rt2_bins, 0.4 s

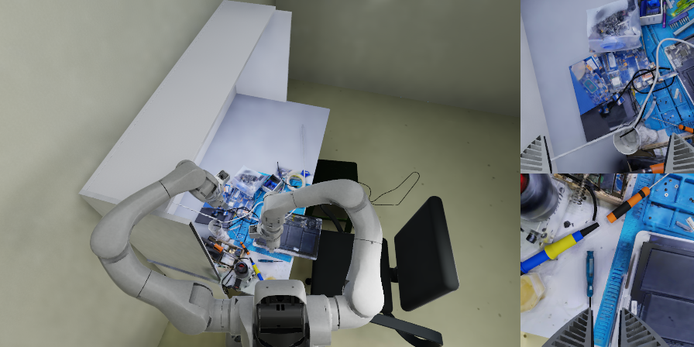R 347 6 117, 0 0 -100, 100 -6 0, 25. L 479 240 354, 38 6 -92, -58 -76 -29, 119. Camera -142 31 1435, 57 1 -82, -2 -100 -3

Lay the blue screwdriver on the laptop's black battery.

0 120 139 115 128 128 128 202 136 138 135 140 120 127 1
